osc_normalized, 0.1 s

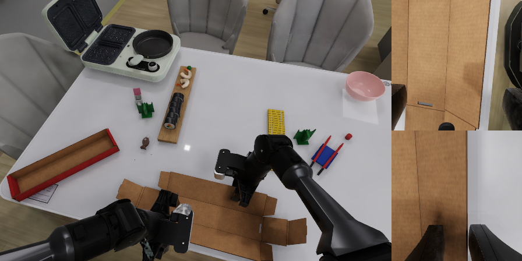R 359 -61 36, -11 22 -97, 99 -3 -12, 19. L 219 89 85, 24 -22 -95, -97 2 -25, 82. Camera 105 -3 695, 54 12 -83, 22 -97 0

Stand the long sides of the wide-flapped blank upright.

[-0.022, 0.000, 0.024, 0.003, -0.113, -0.004, 1.00, 0.000, 0.000, 0.000, 0.000, 0.000, 0.000, -1.00]
